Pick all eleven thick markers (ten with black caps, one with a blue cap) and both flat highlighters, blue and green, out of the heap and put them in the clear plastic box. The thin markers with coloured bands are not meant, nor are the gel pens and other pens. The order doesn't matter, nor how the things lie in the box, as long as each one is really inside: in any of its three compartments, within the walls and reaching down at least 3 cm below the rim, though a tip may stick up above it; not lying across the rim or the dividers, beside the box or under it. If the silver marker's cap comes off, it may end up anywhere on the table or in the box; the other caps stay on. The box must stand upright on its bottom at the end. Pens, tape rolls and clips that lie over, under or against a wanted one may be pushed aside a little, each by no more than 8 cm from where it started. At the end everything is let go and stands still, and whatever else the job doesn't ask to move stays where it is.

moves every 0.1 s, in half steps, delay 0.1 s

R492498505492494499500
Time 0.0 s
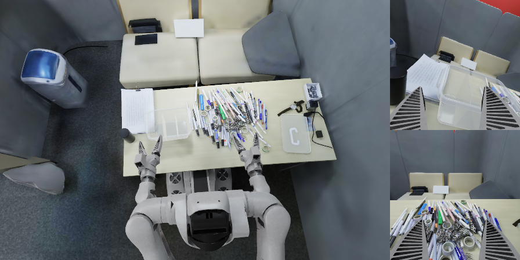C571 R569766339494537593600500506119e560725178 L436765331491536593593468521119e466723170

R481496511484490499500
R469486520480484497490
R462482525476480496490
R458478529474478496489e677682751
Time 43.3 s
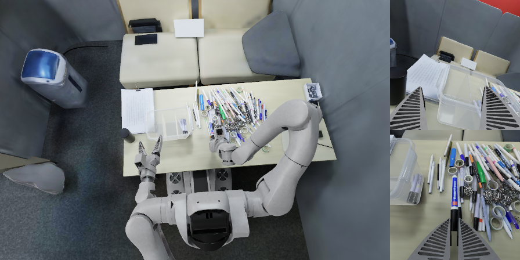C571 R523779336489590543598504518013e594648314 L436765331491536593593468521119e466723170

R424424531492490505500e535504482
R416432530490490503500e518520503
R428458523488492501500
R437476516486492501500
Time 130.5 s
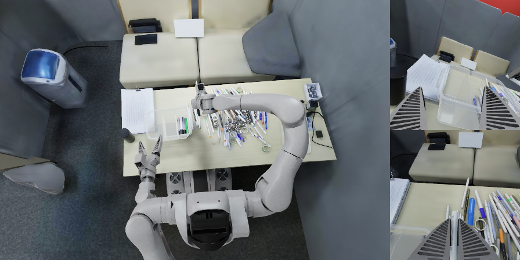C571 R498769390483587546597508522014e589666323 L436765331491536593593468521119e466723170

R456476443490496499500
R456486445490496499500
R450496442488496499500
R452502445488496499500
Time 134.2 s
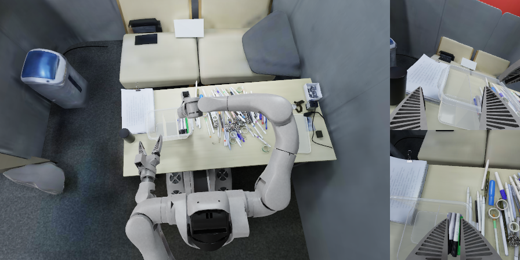C571 R485769376482591536596510525023e581670326 L436765331491536593593468521119e466723170

R559498548512496499500
R555510546512496499500e537486486
R555522546512496499500e533490488
R549520549514496499500
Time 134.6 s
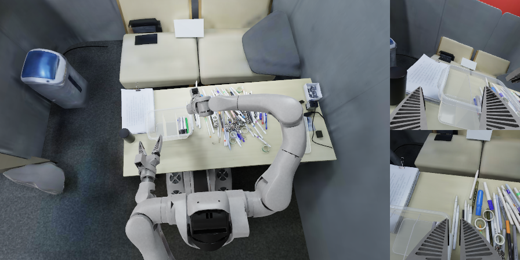C571 R496771385481588544596506529023e589669324 L436765331491536593593468521119e466723170

R530514530508498499500
R524526526506498500500
R532544534508496501500
R542556537508498501500
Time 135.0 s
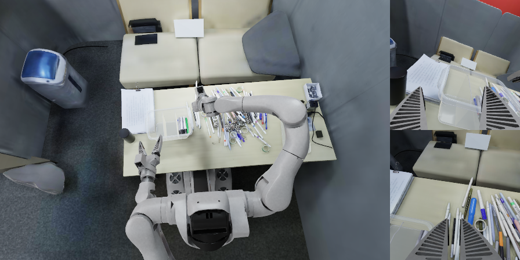C571 R502775392480585549595504531023e593670323 L436765331491536593593468521119e466723170

R525536522
R525538522506498500500
R532548534508496499500e512524497
R540560537508498499500e514534497
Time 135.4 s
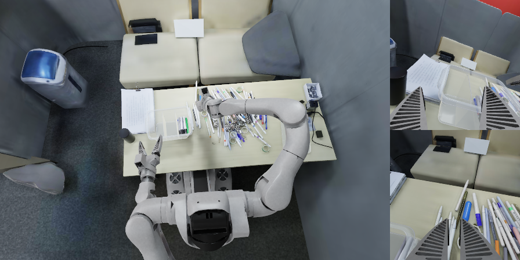C571 R508783399479582553594503533023e596675322 L436765331491536593593468521119e466723170

R522536524
R527540520504498500500
R534548532508496501500
R540554535508498501500
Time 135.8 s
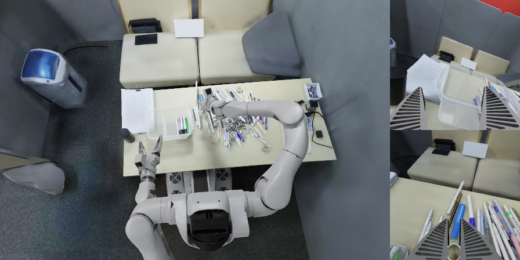C571 R513790405478579557594501535023e598680322 L436765331491536593593468521119e466723170

R527538522
R523534518504500500500
R521532517
R521534513504498500500
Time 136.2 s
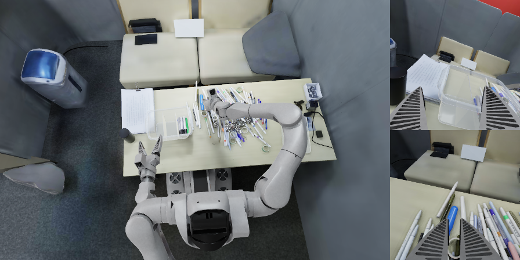C571 R517796410477576560593501535023e600685321 L436765331491536593593468521119e466723170

R517526513e508526495
R517524509
R514520507502500500500
R510518503
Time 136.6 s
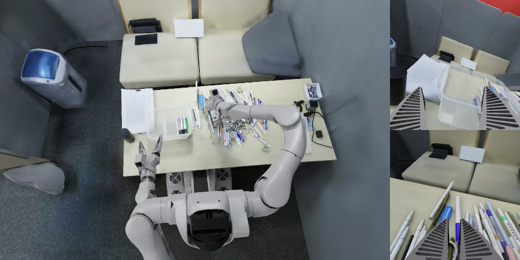C571 R520799413476575562593500536023e601688320 L436765331491536593593468521119e466723170

R508516503
R510516503
R510516505502498498500
R508516505
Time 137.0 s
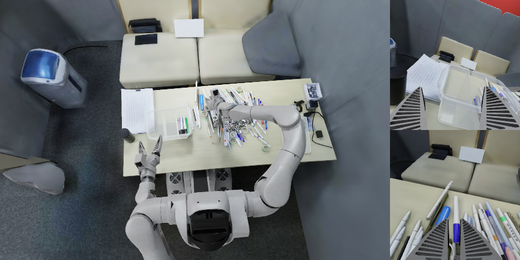C571 R521801414476574563593500536023e601690320 L436765331491536593593468521119e466723170

R506514500
R504510498
R502508496
R502508498
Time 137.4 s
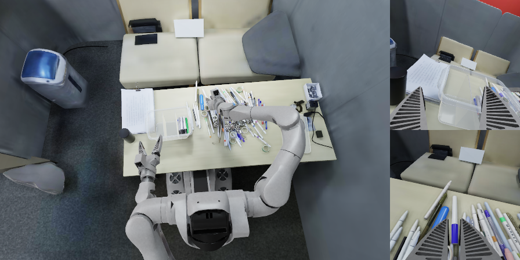C571 R522802415476574563593500536023e601690320 L436765331491536593593468521119e466723170

R502504498
hold
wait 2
R491518517
R481534537
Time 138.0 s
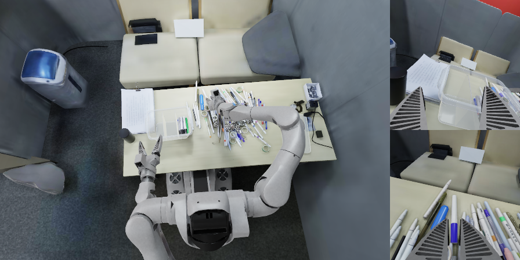C571 R522804416476574563593499537023e599692320 L436765331491536593593468521119e466723170

R480538535
R485538521
R489532511
R491526507
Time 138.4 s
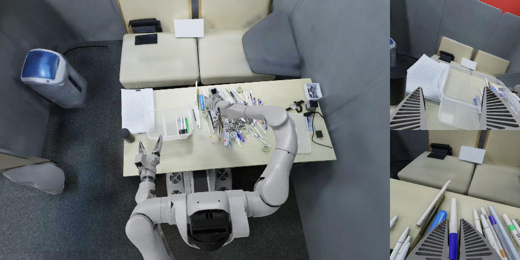C571 R519810422476574563593499537023e594697322 L436765331491536593593468521119e466723170

R494518504
R496512502
R496506500
R496502500
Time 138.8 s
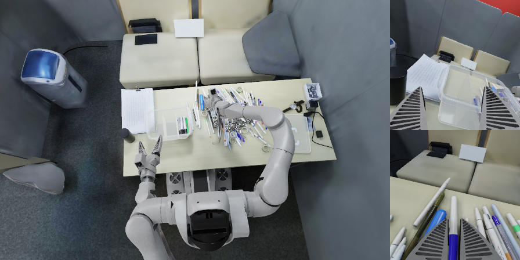C571 R519813423476574563593499537023e592699323 L436765331491536593593468521119e466723170

R496500500
R496498498
R496500498
R498498500498502502486
R500500500500502500486
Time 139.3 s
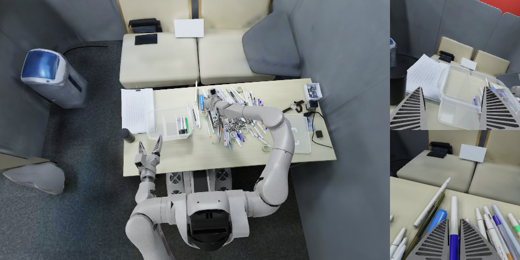C571 R519813423476574563593499537014e592700323 L436765331491536593593468521119e466723170

R500500500500500500495
hold
hold
R498482504500500500505
R495464510
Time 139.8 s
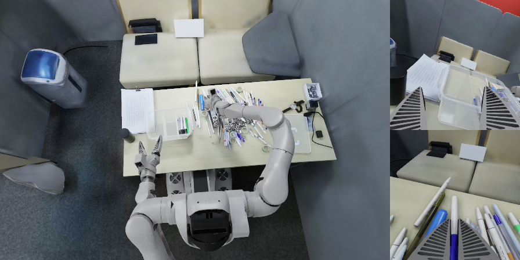C571 R518813422476574562593499537013e593699323 L436765331491536593593468521119e466723170

R497436512e516476497
R501420510e524468496
R508424505
R504426504
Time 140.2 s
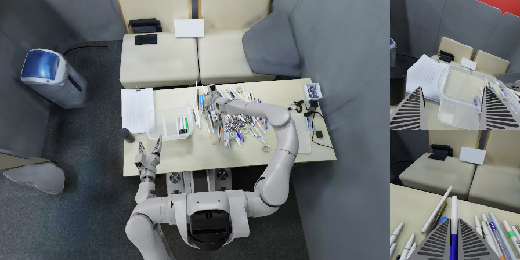C571 R518800423476574562593500537013e595694322 L436765331491536593593468521119e466723170

R502450506
R502478506
R502494502
R502496500
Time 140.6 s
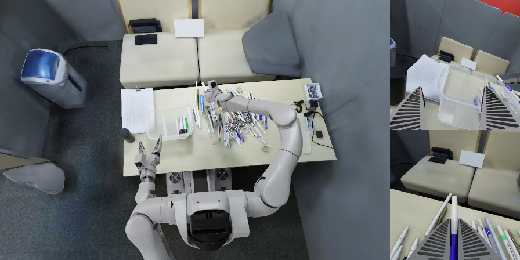C571 R518794424476574563593499537013e597690322 L436765331491536593593468521119e466723170

R502496502
R502496502
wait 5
R489486479498502500500
R479470456494502500500
R464452435492502501500
R459440425492502501500
